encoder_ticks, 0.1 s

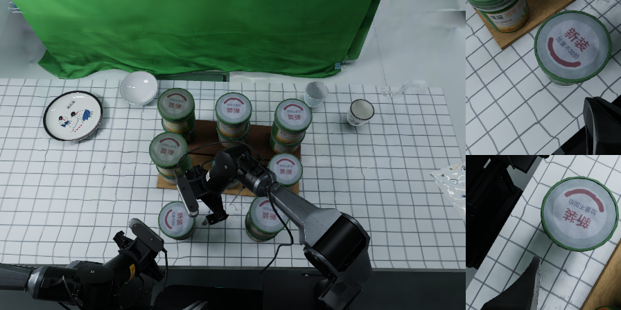R joints 47 107 -83 25 60 -84, 200 55 126, -24 40 -88, 87 50 -1, 97. L joints -94 48 -27 35 63 -69, 94 149 124, 45 -26 -85, -61 -79 -8, 0. Camera 12 -29 938, 38 0 -93, 4 -100 2
2577,3270,1108,2331,2725,1093,97,974,2596,1740,2443,2762,1265,0

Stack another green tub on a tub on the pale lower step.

2583,3274,1119,2324,2711,1088,99,972,2597,1750,2446,2760,1264,0
